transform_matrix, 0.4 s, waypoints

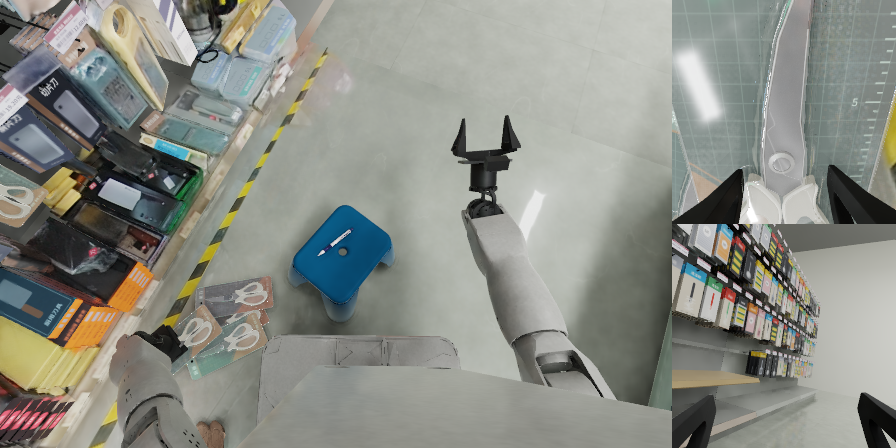R 642 -272 526, 84 8 54, 0 -99 15, 89. L 160 552 53, 6 -6 -100, 74 67 0, 51. Base. Camera 164 61 1156, 34 0 -94, 1 -100 0
right matrix: -0.547 0.002 0.837 0.642 0.120 -0.989 0.081 -0.272 0.828 0.145 0.541 0.526; gripper: 0.089
left matrix: -0.671 0.739 0.057 0.160 0.736 0.674 -0.061 0.552 -0.083 0.001 -0.997 0.053; gripper: 0.051
base: 0.000 0.000 0.000

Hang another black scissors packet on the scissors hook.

right matrix: -0.548 0.003 0.836 0.642 0.120 -0.989 0.083 -0.272 0.828 0.146 0.542 0.526
left matrix: -0.672 0.738 0.056 0.155 0.736 0.674 -0.060 0.552 -0.082 0.001 -0.997 0.075; gripper: 0.036
